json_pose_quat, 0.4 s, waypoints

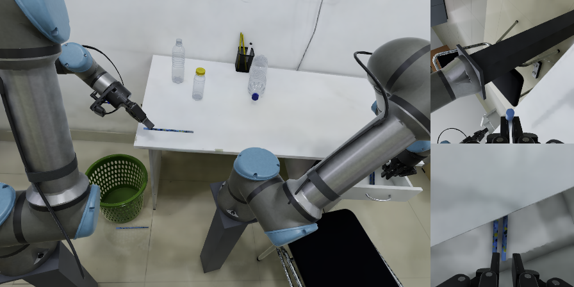R -12 -961 699, 0 0 -100, -65 -76 0, 16. L 304 -56 807, -61 -64 -48, 60 3 -80, 6. Camera -332 0 1478, 58 -29 -76, -28 -95 15
{"right": {"position": [-0.012, -0.961, 0.699], "rotation": [0.002, -0.938, 0.345, 0.000], "gripper": 0.016}, "left": {"position": [0.304, -0.056, 0.807], "rotation": [0.086, -0.479, -0.713, 0.504], "gripper": 0.006}}

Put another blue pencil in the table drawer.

{"right": {"position": [-0.011, -0.961, 0.699]}, "left": {"position": [0.385, -0.213, 0.868], "rotation": [-0.052, -0.581, -0.652, 0.484], "gripper": 0.000}}
